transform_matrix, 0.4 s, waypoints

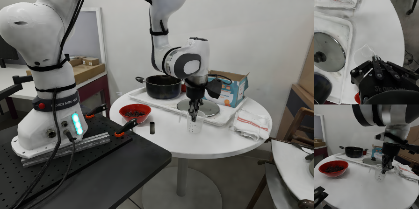R 448 -228 79, 9 2 -100, -94 -32 -9, 4. Camera -217 -611 482, 68 61 -40, 67 -74 0
matrix: 0.324 -0.942 0.091 0.448 -0.946 -0.323 0.023 -0.228 0.007 -0.093 -0.996 0.079; gripper: 0.004

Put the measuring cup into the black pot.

matrix: 0.328 -0.941 0.087 0.449 -0.945 -0.327 0.032 -0.228 -0.001 -0.092 -0.996 0.167; gripper: 0.000
